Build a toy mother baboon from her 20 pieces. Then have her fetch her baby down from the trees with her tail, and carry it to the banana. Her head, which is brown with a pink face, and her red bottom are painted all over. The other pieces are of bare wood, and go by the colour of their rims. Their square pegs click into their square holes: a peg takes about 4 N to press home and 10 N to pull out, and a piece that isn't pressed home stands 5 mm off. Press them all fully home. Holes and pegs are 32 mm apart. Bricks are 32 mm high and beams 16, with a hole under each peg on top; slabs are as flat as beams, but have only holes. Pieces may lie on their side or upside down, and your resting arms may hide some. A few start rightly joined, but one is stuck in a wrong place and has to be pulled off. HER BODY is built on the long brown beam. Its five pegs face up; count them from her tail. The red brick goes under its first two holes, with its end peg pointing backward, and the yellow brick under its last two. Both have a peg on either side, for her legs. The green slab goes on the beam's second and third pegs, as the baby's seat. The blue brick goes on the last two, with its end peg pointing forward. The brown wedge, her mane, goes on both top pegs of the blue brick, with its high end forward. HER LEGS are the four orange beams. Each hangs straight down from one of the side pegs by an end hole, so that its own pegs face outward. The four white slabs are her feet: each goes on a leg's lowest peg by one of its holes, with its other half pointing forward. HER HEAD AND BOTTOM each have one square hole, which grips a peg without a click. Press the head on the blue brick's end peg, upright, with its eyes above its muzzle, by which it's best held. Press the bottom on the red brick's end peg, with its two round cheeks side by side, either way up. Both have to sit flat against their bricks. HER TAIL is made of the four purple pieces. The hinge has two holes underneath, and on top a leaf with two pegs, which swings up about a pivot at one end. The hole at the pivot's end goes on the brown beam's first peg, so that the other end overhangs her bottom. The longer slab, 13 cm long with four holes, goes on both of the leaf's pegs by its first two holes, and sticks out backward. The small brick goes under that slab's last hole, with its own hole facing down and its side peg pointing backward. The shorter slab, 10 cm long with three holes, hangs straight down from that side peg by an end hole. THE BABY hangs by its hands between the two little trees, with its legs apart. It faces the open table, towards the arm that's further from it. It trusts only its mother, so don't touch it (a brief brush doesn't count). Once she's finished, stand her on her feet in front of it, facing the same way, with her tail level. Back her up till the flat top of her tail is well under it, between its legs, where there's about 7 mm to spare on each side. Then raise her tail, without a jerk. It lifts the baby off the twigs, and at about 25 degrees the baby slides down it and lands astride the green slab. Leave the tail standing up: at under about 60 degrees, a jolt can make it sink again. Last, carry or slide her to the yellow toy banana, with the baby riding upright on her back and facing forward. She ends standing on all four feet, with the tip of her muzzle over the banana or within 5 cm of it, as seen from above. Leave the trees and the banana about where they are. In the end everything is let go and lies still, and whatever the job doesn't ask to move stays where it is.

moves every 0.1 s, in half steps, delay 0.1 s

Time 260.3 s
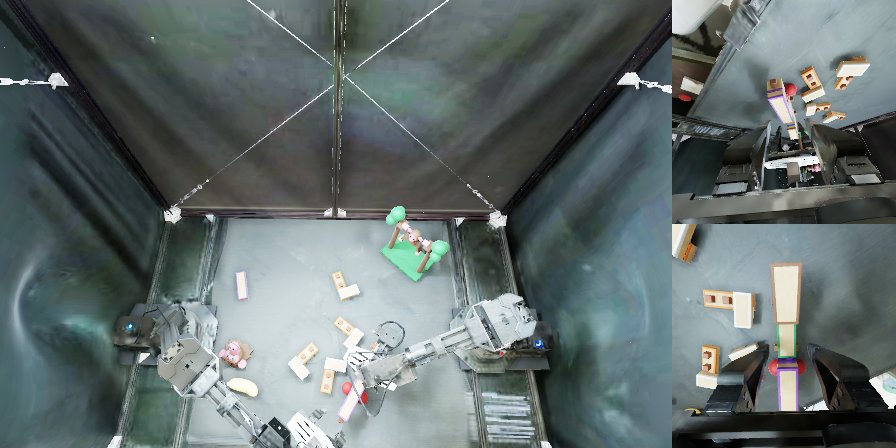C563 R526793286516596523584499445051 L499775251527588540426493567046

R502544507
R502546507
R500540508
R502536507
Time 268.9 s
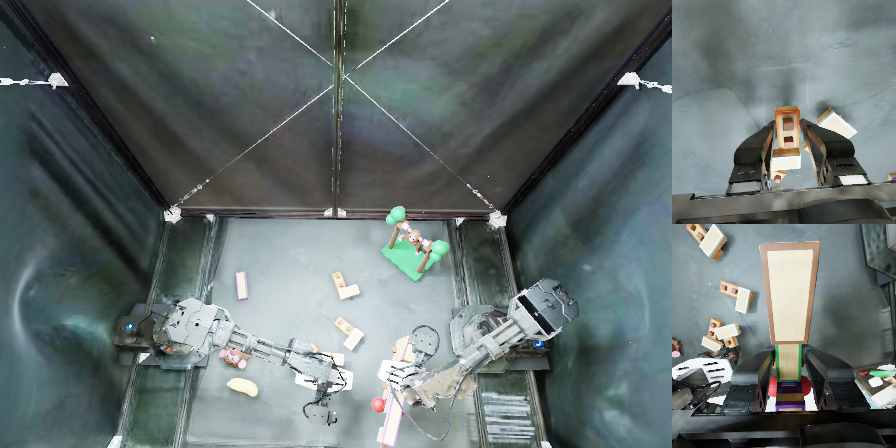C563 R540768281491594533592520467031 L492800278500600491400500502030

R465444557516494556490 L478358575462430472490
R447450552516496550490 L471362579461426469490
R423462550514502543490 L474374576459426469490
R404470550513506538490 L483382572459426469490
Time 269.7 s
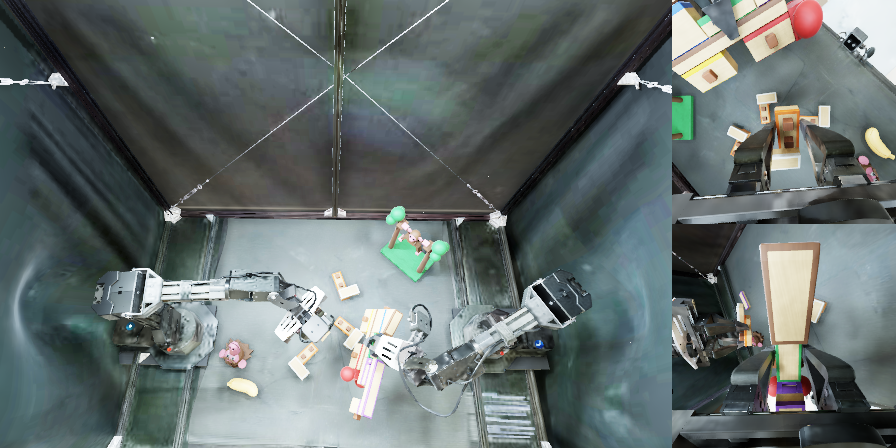C563 R518756297452574547571564472031 L494760306554578469445505417030

R467488514504500509490 L578426564468452473490
R480492507502500507490 L574448550475464477490
R487492503 L560482524487480486490
R489492503 L550498507494490490490
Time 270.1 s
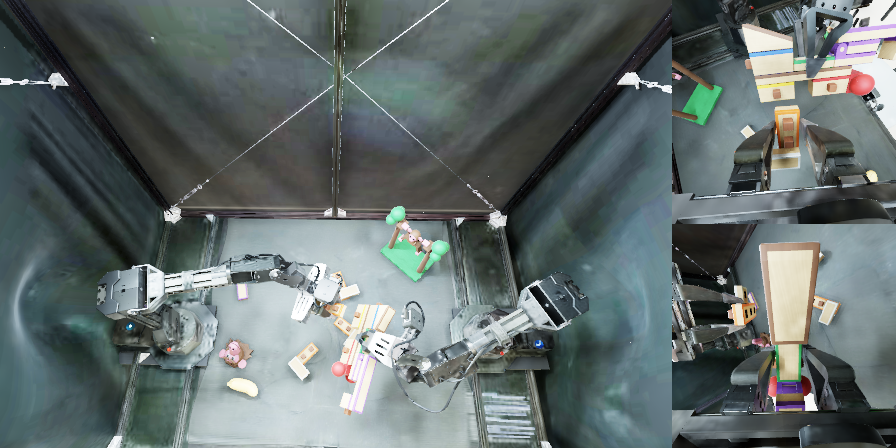C563 R516755298450573547570566473031 L504754313567569472463498407030

R491494504 L535502499498496493490
R491494504 L526500496
R493494502 L519492492
R495496503 L516490494
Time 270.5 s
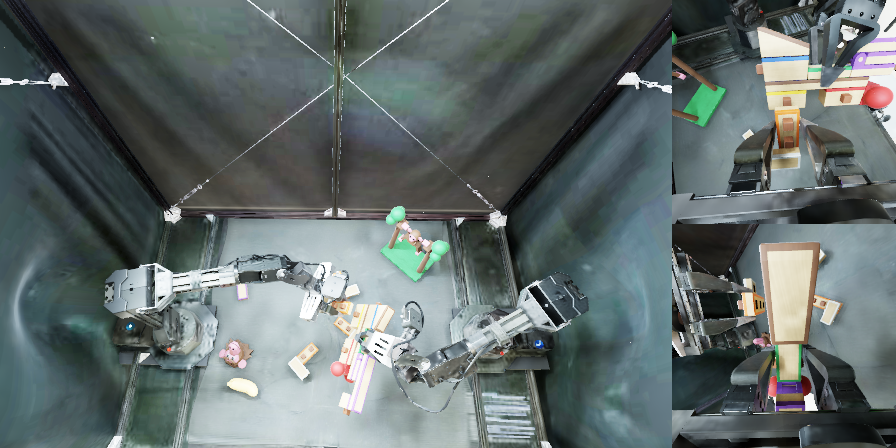C563 R515755298449572547569567473031 L507756314568568472465497406030

R498498501 L514488495
L514488495
L512488495
L511488497
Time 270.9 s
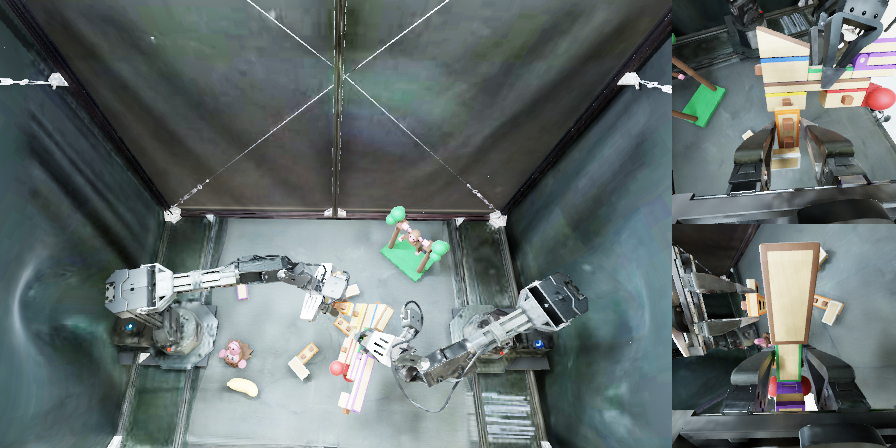C563 R514755298449572548569567473031 L508755314569567472465498407030

L509492496
L505494497
L504496499
hold
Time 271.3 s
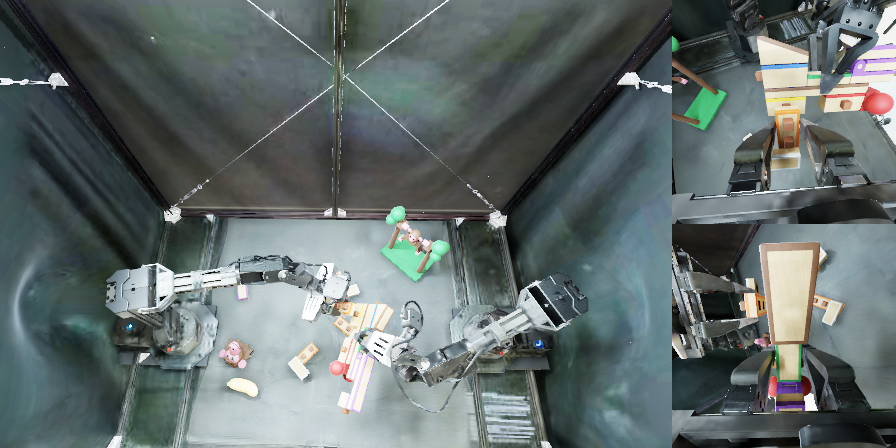C563 R514755298449572548569567473031 L509754313569566472464498407030

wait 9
L501502498
L503504497
L505506497
L507508496
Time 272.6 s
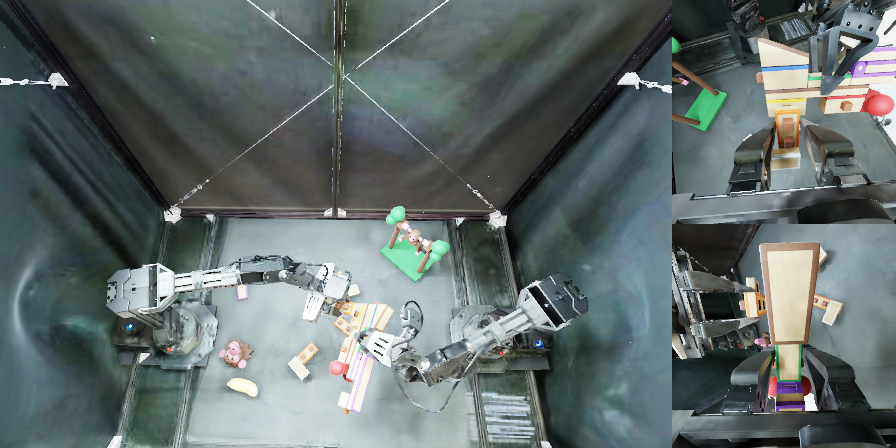C563 R514755298449572548569567473031 L509754313570566472464498407030

L505508495
L505506497
L505504497
L503504497
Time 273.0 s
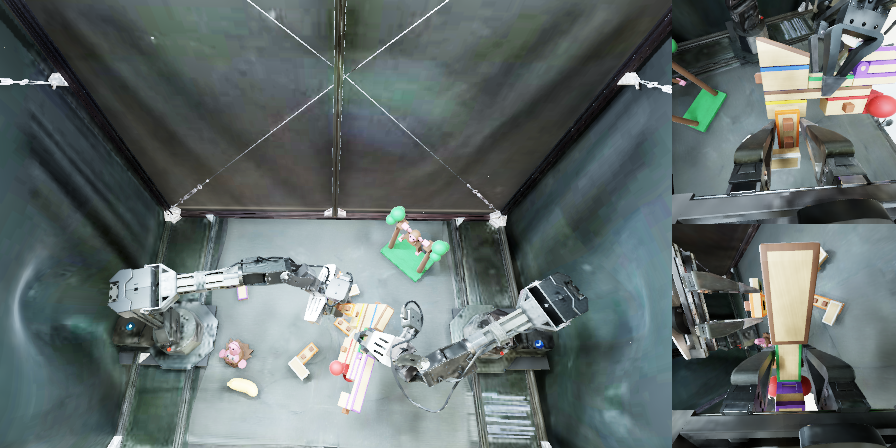C563 R514755298449572548569567473031 L510755313569566472464498407030

L502504499
L503504497
L502504499
L505504497
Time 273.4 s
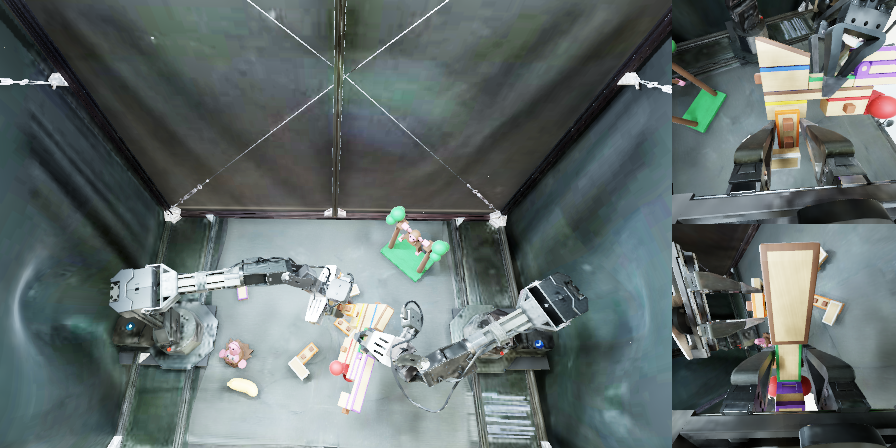C563 R514755298449572548569567473031 L510756312569566472464498407030

L504504499
L505504497
L505502497
L503504497
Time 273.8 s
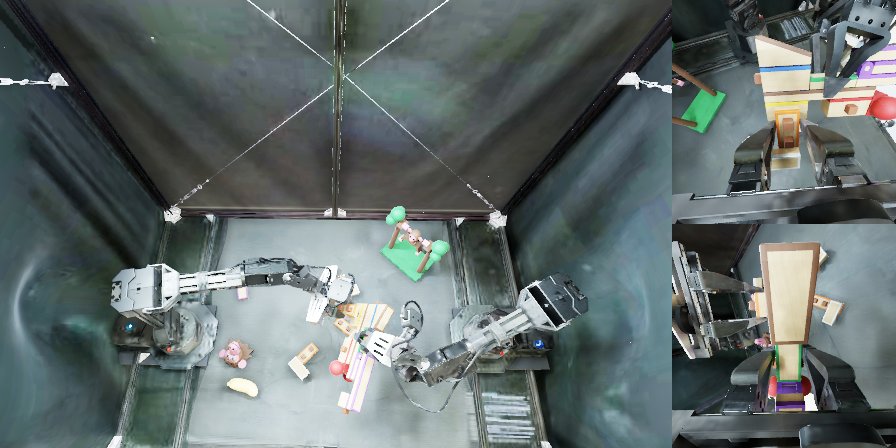C563 R514755298449572548569567473031 L511757312569566472464498407030

L502504499
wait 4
L501502498
L502504499
R498498501 L503506495
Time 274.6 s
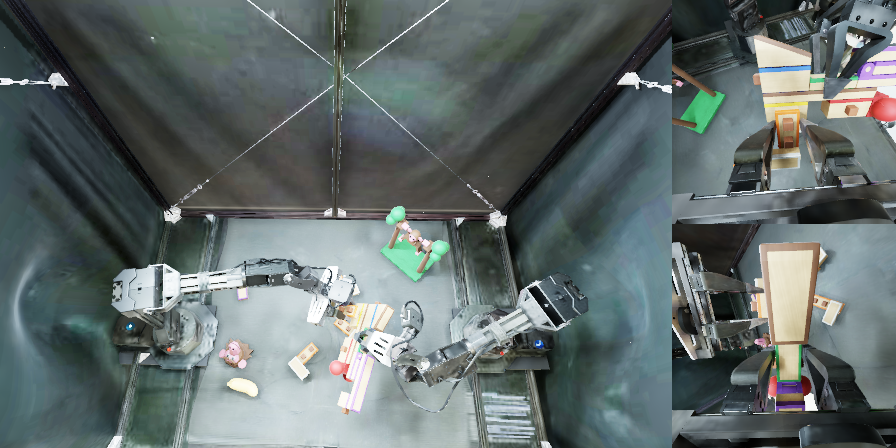C563 R514755298449572548569567473031 L512757312569566472464498407030

R495494503502498501490 L503510490499502502490
R493492502 L503508488
R491490504501498502490 L502510486499504502490
R490488506 L502512486
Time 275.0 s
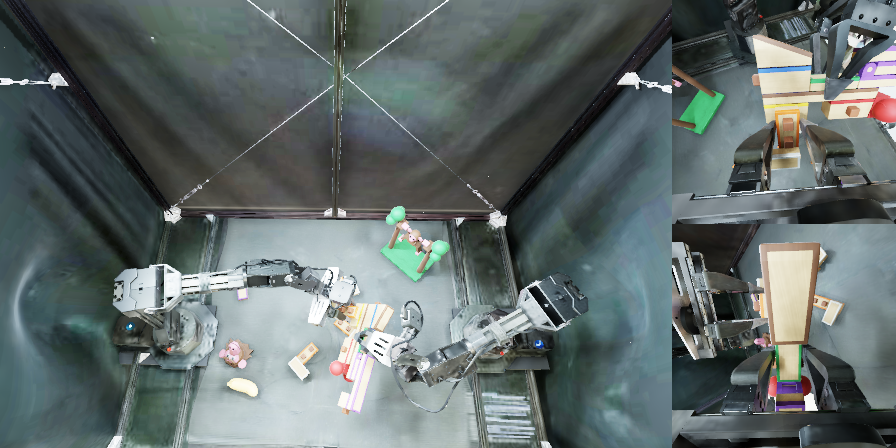C563 R514755298449572547569567473031 L512758312569566472464498407030

R490488506 L504512486
R490490506 L506514485
R490488506503498503490 L506514485
R492488506 L504512485
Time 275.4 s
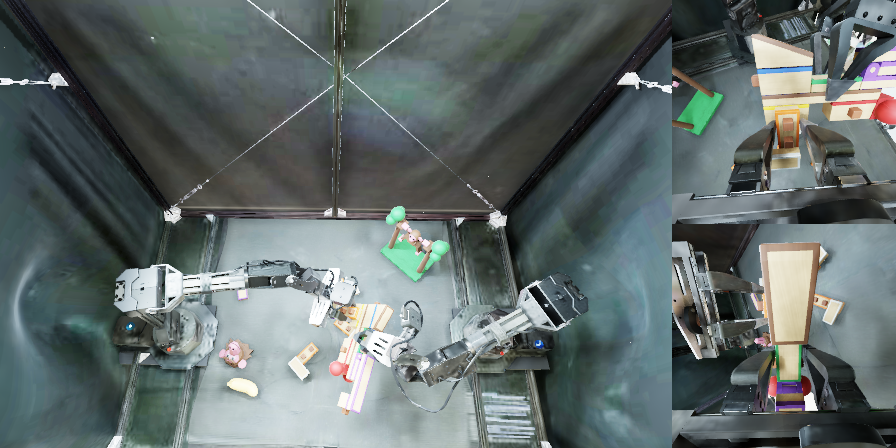C563 R514754298449572547569567473031 L513758311569566472464498407030

R490488506 L504512485
R490490506 L502510484
R490488506 L502510484
R493492504 L503508490
R498496501501500502490 L502504494
R498498501 L501502498502502501490
R498496501
R498498501 L501502496
